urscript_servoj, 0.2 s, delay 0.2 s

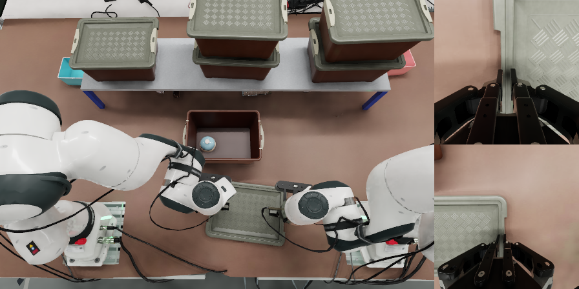R joints 65 6 17 -166 -19 172 108, 19 -190 22, 0 0 -100, -13 -99 0, 12. L joints -50 20 -28 -144 31 160 -99, 52 77 22, 1 0 -100, -13 -99 0, 12. Camera -43 32 1036, 32 2 -95, 0 -100 -3
servoj([1.1267, 0.1095, 0.2956, -2.8979, -0.3334, 2.9995, 1.8763]) # right
rq_move(220) # right
servoj([-0.8641, 0.3543, -0.4912, -2.5174, 0.5447, 2.7991, -1.7333]) # left
rq_move(220) # left

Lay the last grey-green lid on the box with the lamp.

servoj([1.1153, -0.2748, 0.4325, -2.9206, 0.2331, 2.6635, 1.4485]) # right
rq_move(254) # right
servoj([-0.6601, 0.0761, -0.7535, -2.5604, 0.1094, 2.6226, -1.3964]) # left
rq_move(255) # left
